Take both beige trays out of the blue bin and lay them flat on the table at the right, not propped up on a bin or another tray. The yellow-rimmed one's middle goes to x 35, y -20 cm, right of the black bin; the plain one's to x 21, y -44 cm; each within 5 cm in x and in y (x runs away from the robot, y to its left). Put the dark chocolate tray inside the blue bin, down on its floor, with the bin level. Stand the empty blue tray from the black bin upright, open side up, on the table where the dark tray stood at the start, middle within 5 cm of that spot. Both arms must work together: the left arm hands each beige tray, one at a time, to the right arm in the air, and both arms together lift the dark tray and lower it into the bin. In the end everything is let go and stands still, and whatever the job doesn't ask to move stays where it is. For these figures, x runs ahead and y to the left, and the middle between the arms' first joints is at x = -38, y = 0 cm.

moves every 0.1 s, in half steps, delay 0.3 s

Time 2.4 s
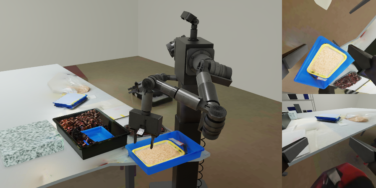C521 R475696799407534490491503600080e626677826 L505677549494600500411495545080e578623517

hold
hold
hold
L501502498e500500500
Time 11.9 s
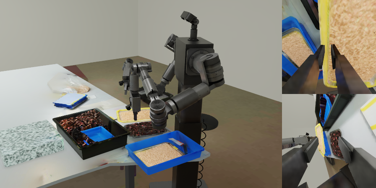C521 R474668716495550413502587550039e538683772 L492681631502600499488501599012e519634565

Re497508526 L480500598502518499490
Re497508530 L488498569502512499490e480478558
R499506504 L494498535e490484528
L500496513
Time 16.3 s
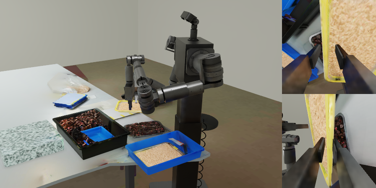C521 R493683699495549413506587549013e561692779 L485676663502600500508500600029e506626591

R448494568500536500490 L526516379500478500500
R434494593500546500490 L531526369500478500500
R425492604501552502490 L531526369500478500500e567518377
R425494609500554500490e529506527 L531526369500476500500e575512383
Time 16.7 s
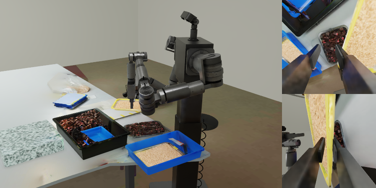C521 R487682705485550415510587549013e562693783 L488671649501600499498501600029e510625579

R423492609501554502490e525504520 L534526366498476501500
R425496604502552501490 L549532378499478498500
R424492601500554500490 L563538385499480498500
R419498569501554502490 L572542388500480500500
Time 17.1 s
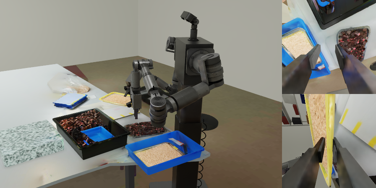C521 R470681728453550427528586542013e568694787 L495676622500600499483501599029e524629556

R414506539499554502490 L575544391499480498500
R415516501496554501490e503484428 L578544392499480496500
R409520478496556501490e493474414 L580544392499480498500
R410524467500552500490 L580542392498480499500
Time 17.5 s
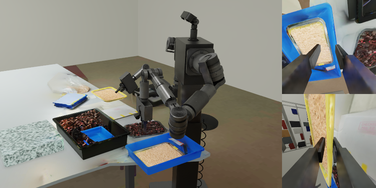C521 R452682749427552455543586529012e571693782 L507684600500600500469500595029e546634536

R407522464498552501490 L580542392497480497500e654546478
R409516457495552504490e439456423 L573542425503484495500
R414518459496550501490e401476478 L560532442500488494500
R423502473503536503490 L531516465499492496500
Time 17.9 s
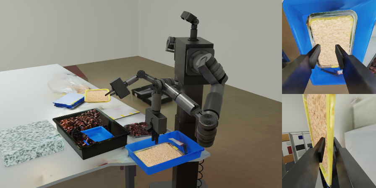C521 R433689749415552491551586508012e569687763 L522691577499600499456501590029e574636525

R441492478504522505490 L513506488
R471492486499510504490e459492504
R487488491e483502512
R493492498
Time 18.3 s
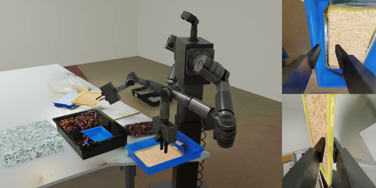C521 R418694745417552520551586489012e555680753 L531696568501600499450501587029e592635521

R496496499
R497496497
R497496497
hold
